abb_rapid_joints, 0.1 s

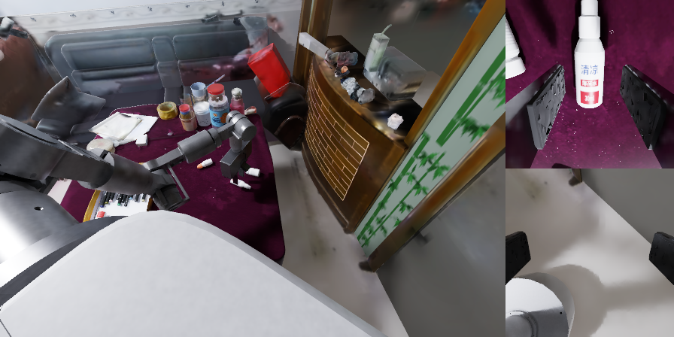R joints 90 -81 -85 -108 10 83 -1, 361 -369 52, 43 1 -90, -2 -100 -1, 94. L joints -117 -77 116 -74 -22 94 63, 552 465 56, 0 1 -100, -99 -11 0, 41. Torso joints 343. Base. Head 34 49. Camera 50 36 870, 54 38 -75, 57 -82 -1
T_ROB_R: MoveAbsJ [89.9,-81.2,-85.3,-107.8,10.4,82.7,-0.6], vmax, fine, tool0;
T_ROB_R: g_MoveTo 93.6;
T_ROB_L: MoveAbsJ [-117.1,-77.1,116.1,-74.0,-21.9,94.2,63.1], vmax, fine, tool0;
T_ROB_L: g_MoveTo 41.5;
Set_torso [342.9];
Set_base [0.0,0.0,0.0];
Set_head [34.5,48.6];

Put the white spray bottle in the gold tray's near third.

T_ROB_L: g_MoveTo 41.6;
Set_head [34.4,48.6];
